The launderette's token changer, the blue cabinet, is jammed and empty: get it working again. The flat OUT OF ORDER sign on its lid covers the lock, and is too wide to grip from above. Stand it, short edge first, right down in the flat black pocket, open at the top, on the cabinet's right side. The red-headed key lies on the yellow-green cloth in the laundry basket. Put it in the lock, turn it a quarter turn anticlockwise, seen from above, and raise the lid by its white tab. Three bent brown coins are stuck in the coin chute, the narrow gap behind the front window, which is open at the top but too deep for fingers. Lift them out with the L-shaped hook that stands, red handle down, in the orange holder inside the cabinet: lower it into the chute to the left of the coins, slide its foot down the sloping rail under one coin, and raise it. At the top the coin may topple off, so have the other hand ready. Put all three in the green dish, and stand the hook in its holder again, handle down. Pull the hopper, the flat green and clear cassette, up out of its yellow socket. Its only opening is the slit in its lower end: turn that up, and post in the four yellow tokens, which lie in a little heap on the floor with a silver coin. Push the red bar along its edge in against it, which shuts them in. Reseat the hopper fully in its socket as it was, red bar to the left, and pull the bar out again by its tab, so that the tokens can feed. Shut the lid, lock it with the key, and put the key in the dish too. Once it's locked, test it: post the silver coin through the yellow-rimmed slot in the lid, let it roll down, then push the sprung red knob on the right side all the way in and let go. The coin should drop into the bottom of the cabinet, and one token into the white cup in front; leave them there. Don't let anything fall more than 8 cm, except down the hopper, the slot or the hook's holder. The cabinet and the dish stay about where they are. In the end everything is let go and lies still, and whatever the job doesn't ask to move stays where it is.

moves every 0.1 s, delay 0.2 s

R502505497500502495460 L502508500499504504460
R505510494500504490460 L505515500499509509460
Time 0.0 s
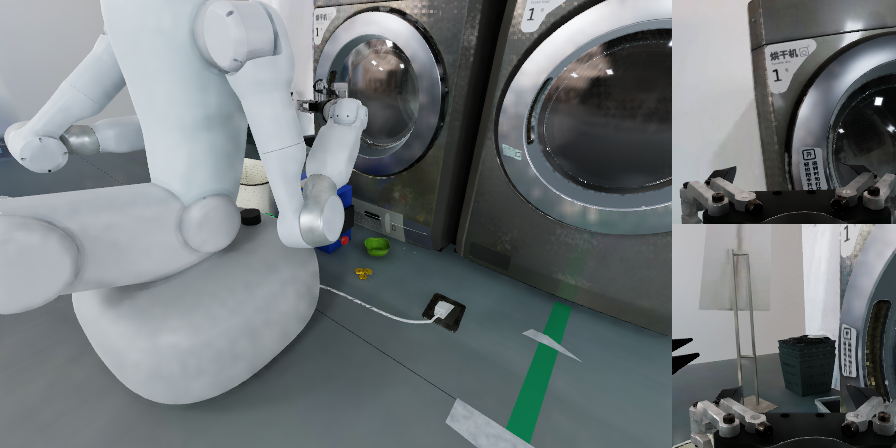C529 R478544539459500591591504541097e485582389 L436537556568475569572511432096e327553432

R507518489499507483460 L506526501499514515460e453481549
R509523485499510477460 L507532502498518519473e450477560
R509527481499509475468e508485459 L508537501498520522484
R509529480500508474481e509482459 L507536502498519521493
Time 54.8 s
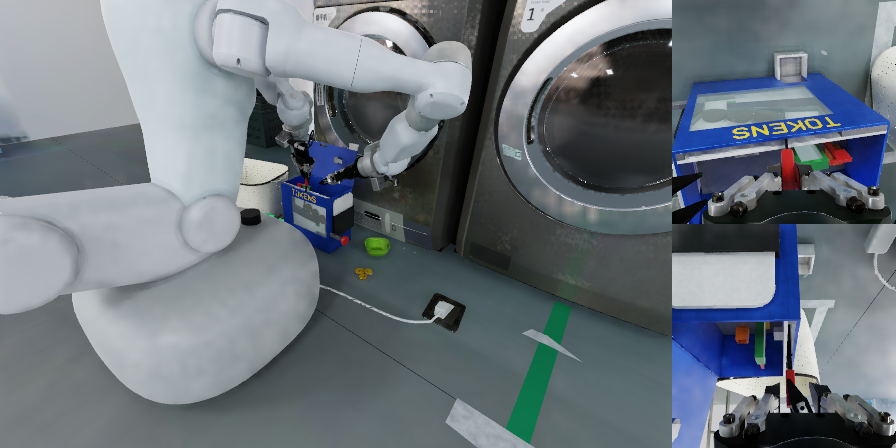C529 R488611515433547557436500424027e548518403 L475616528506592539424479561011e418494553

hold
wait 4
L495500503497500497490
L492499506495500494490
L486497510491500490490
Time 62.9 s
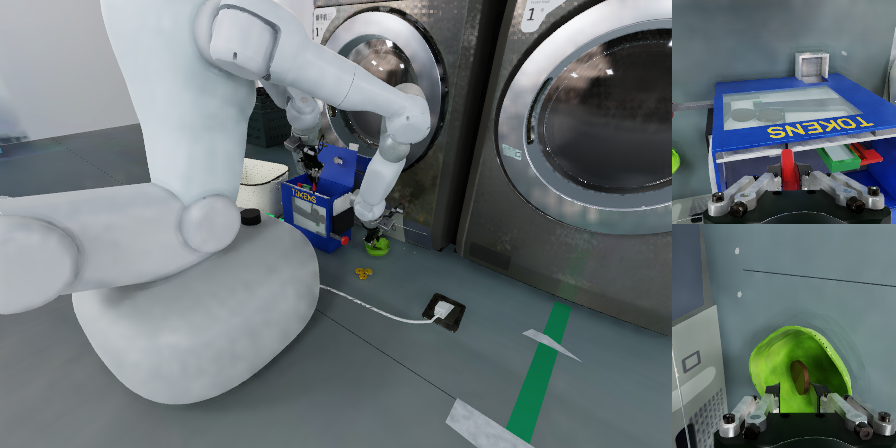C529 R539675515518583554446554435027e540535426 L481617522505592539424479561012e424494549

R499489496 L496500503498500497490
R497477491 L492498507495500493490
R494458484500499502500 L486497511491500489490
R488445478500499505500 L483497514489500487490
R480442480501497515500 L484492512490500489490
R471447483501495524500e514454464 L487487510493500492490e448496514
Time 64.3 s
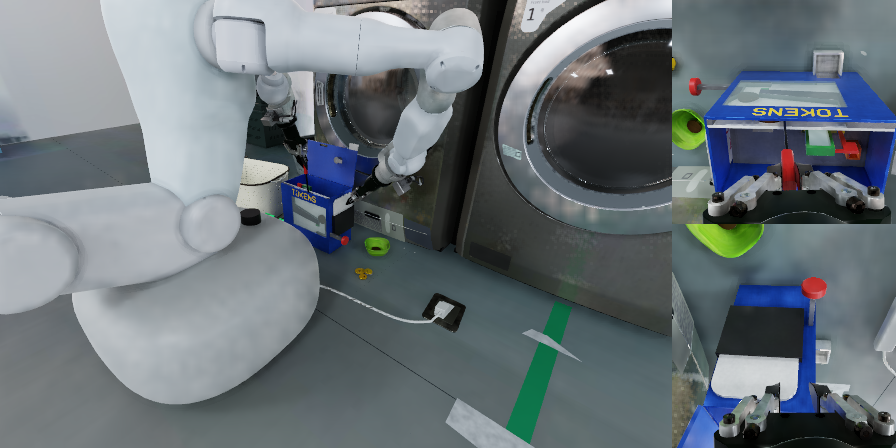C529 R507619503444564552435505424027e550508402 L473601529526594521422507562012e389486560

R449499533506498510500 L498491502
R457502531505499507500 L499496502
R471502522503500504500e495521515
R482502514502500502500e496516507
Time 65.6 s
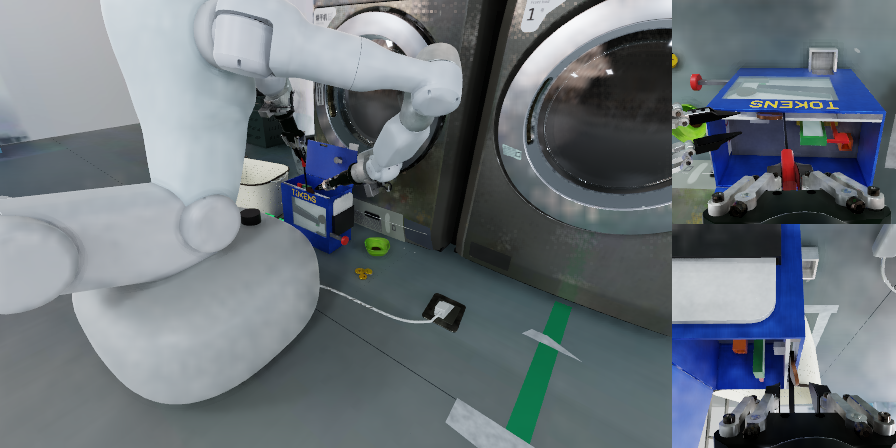C529 R484617519433548557436501423027e548519413 L472597530526594521422508562012e385484560

hold
R496503503
R491506507
R487509511
R485510513
R488508511
R491506508e496511505
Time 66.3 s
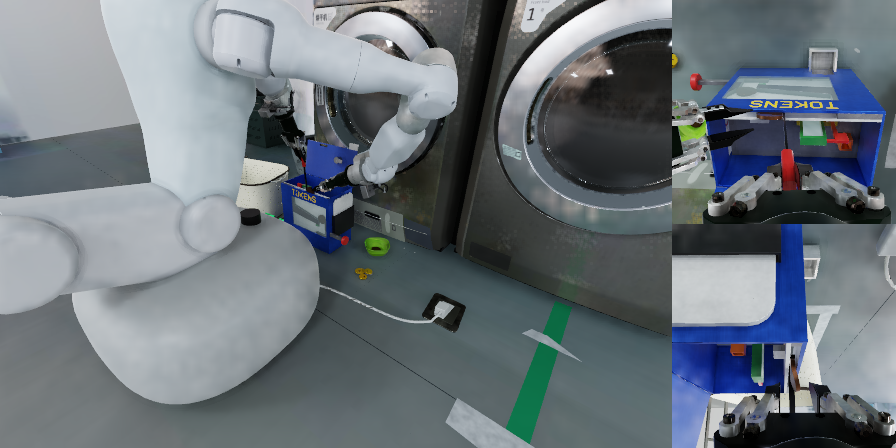C529 R479621523433548557436501423027e547522416 L472597530526594521422508562012e385484560

R497503505e498508500
R499500502
R501499501
hold
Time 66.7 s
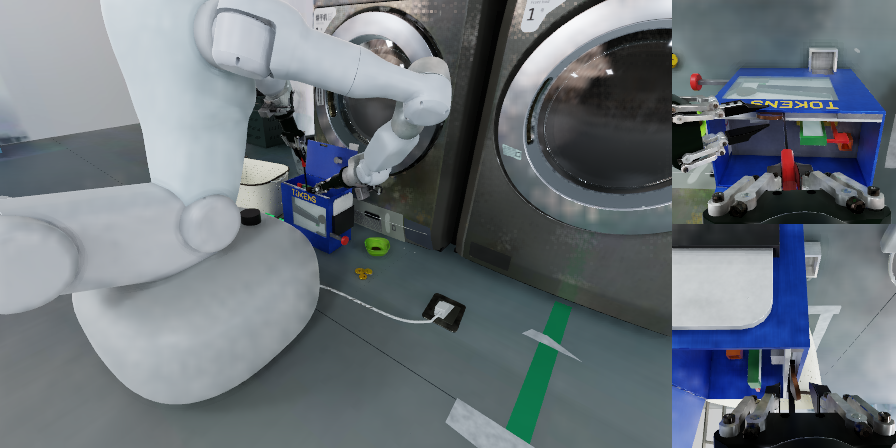C529 R477622524433548557436501423027e545525418 L472597530526594521422508562012e385484560

hold
R501500500501500501473
R501500500501500501473
R501501500500501500483
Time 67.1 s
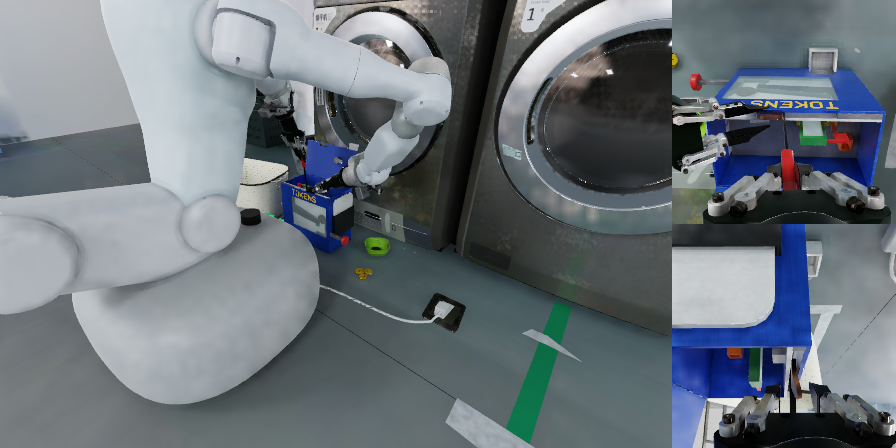C529 R477622525432547557436501423017e545525418 L472597530526594521422508562012e385484560

hold
hold
hold
R501489497
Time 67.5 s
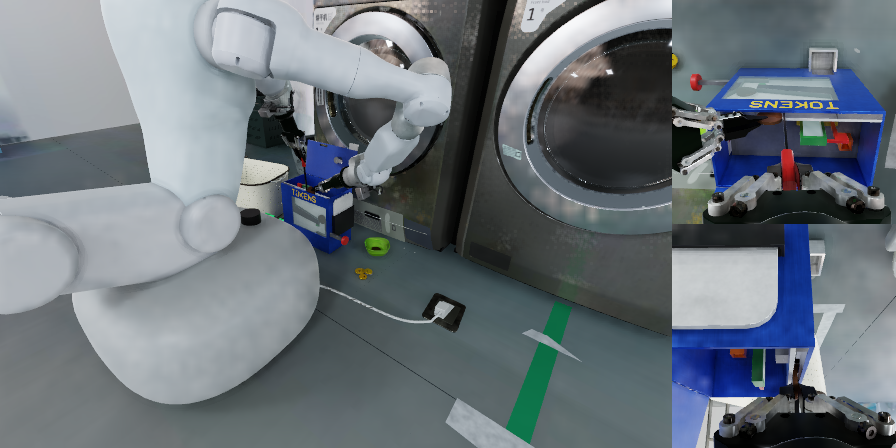C529 R477622525433547558435501424004e546524418 L472597530526594521422508562012e385484560

R503478495
R517475484498499498496
R532479474496500497497
R551492468496502494497
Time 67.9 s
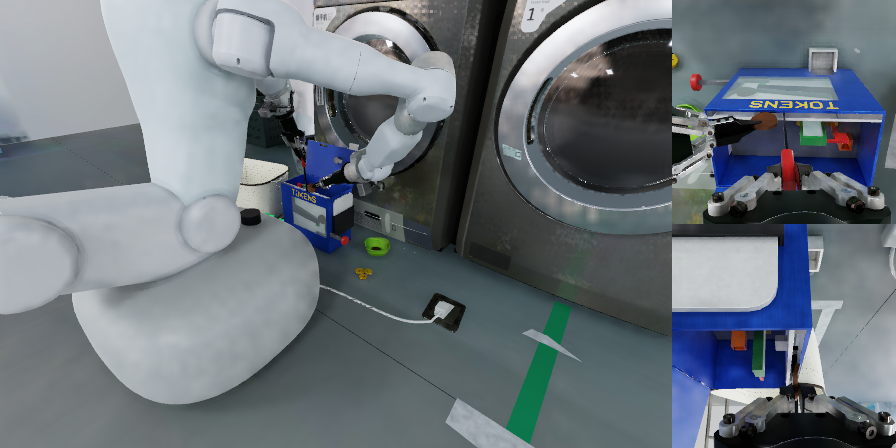C529 R479616521432549555437500422004e547520413 L472597530526594521422508562012e385484560

R556504461495502492497
R559518464494503487497 L506507495503500503490
R560525472495504483497 L511514491506500507490
R552534485497506478497 L517521485509501510490
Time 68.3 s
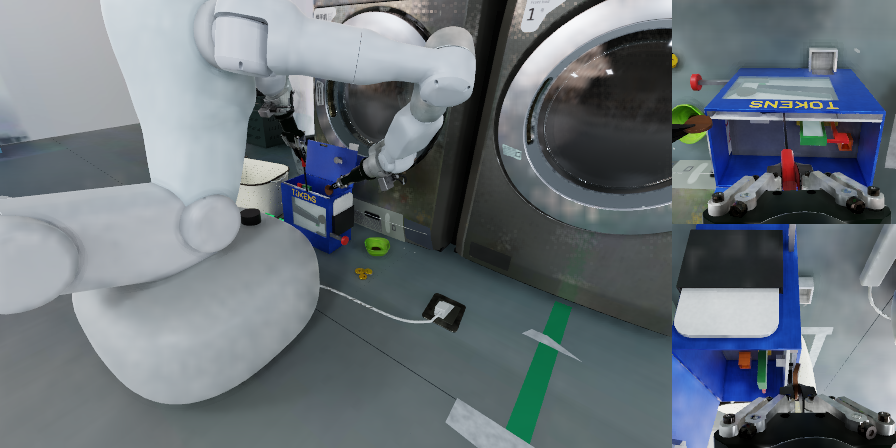C529 R501617507440561552436503423004e549512402 L472598530525594523422505562012e391485559

R547542494498507474497 L519525484510501512490
R536544500498506474497 L517526485508501510490
R533545503499506474497e499515512 L513525490506500507490
R530546504499505474497e498520519 L507524495504499505490
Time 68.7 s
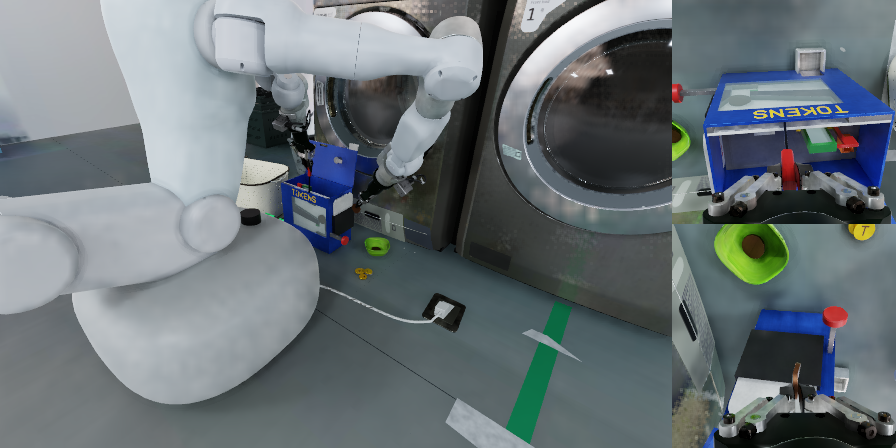C529 R523634504472579554434525429004e549511400 L479607524511593535424486563012e413489554

R531546505499506474497 L504522497502499503490
R530550510500505476497 L503519498
R526557511499504479497 L504518496501500502490
R518555515499502488497e484536547 L507512493
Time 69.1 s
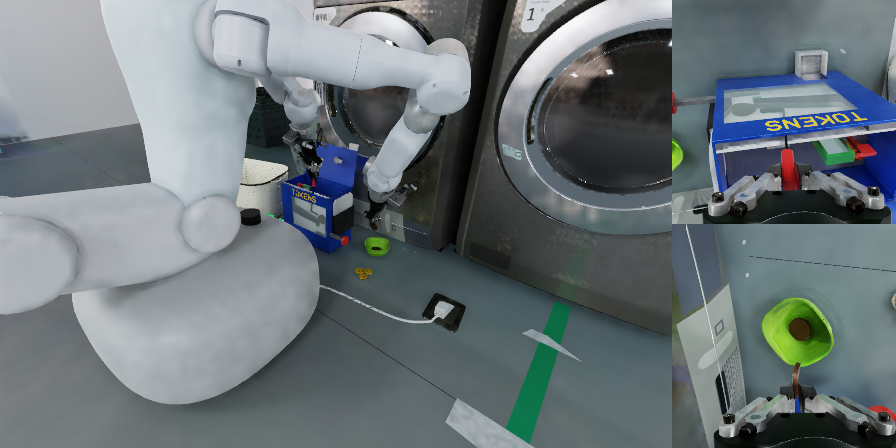C529 R537653505508583554442548434004e547520409 L481615522506592538424480561012e425495549

R509549521500500496497e482531544 L509507491
R510533517 L510504490
R506522510 L512505489
R505508507 L510504490
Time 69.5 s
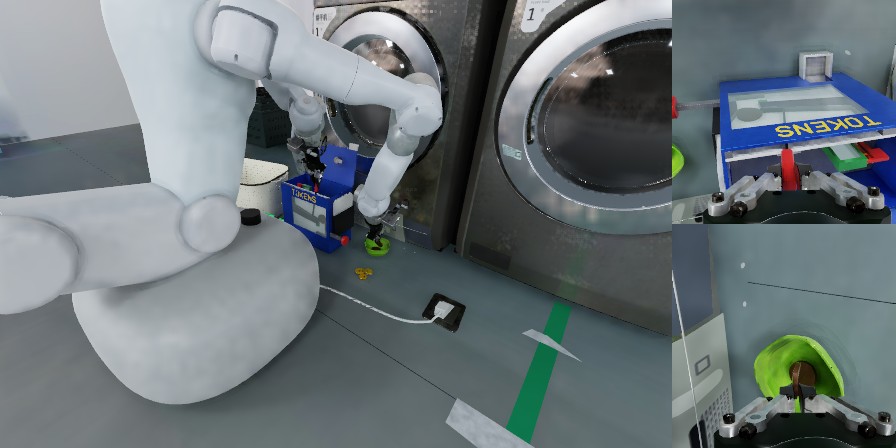C529 R541673511517583553446553434004e542532422 L485618520505592539424478561012e429498546

R503502504 L509504491
R503498504 L505503494
R502498503e500497505 L502502497
R502498503e500497505 L500502498
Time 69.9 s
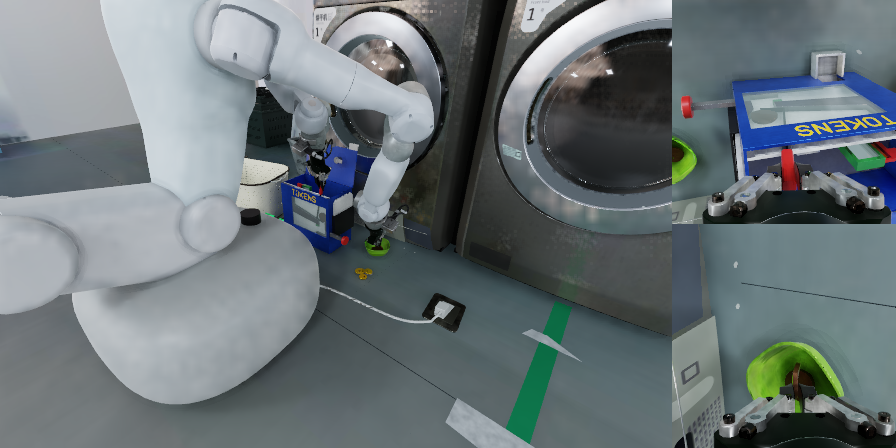C529 R542675511517583553447553434004e540535426 L488619517505592539424478561011e432499544

R502498503 L500502498
L500501498
L500501498
L500502498
